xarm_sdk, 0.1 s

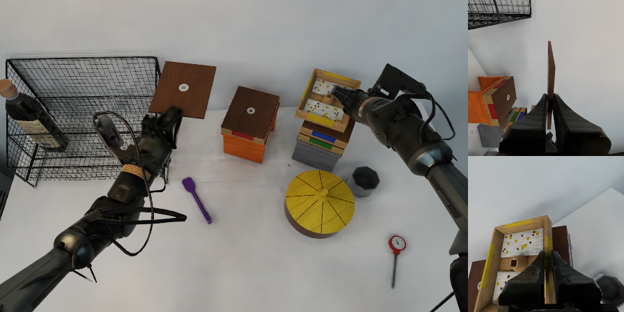R 475 -276 224, 71 -10 -70, -43 -84 -32, 9. L 417 111 285, 92 -40 -1, 1 0 100, 6. Camera 25 15 792, 50 -3 -87, -5 -100 0
right.set_servo_cartesian([474.9, -276.2, 223.9, -155.3, -39.8, -43.4])
right.set_gripper_position(78)
left.set_servo_cartesian([417.1, 111.2, 284.5, 90.5, -0.1, 66.3])
left.set_gripper_position(50)

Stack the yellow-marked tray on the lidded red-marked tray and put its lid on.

right.set_servo_cartesian([489.9, -211.5, 225.4, -154.3, -39.1, -42.0])
right.set_gripper_position(0)
left.set_servo_cartesian([417.2, 111.3, 284.5, 90.5, -0.2, 66.4])
left.set_gripper_position(0)
